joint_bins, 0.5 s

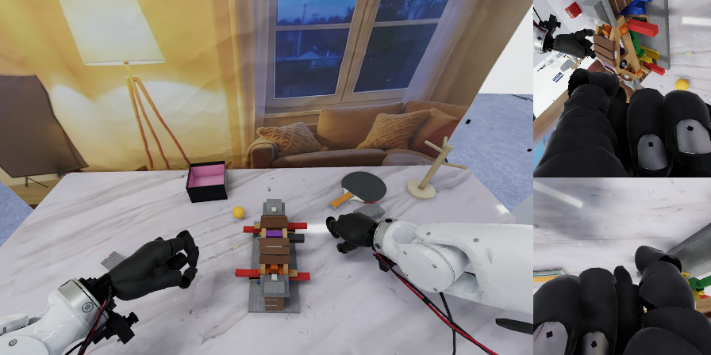R joints -8 -37 -38 -94 2 9 -15, 483 -187 76, -3 30 -95, -100 3 4, 19, tips -52 -116 189, -42 -142 198, -50 -116 104, -25 -109 113, -14 -106 107. L joints 42 -8 5 -127 -15 0 31, 359 126 213, 12 -93 -35, 97 19 -16, 0, tips -9 133 200, -4 126 193, -23 116 122, -2 109 119, 11 106 112. Camera 164 -9 619, 72 1 -69, 0 -100 -2

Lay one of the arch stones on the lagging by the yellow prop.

142 107 121 138 85 151 169 103 123 134 130 124 121 132 128 128 128 128 128 128 128 128 128 128 128 128 128 128 129 128 0 128 128 128 128 128 128 128 128 128 128 128 128 128 128 128
